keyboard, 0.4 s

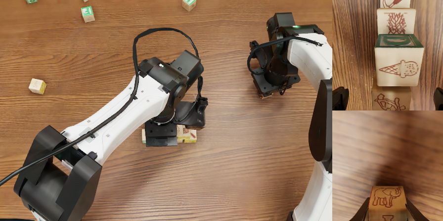R 263 868 363, 0 100 -2, 94 1 34, 30. L -13 803 242, -2 100 -2, 5 -2 -100, 78. Camera 890, 0 94 33, 100 0 0

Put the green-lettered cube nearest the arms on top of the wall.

R> a7 r35 s8 q3 x12 L> a2 r25 w4 i1 q1
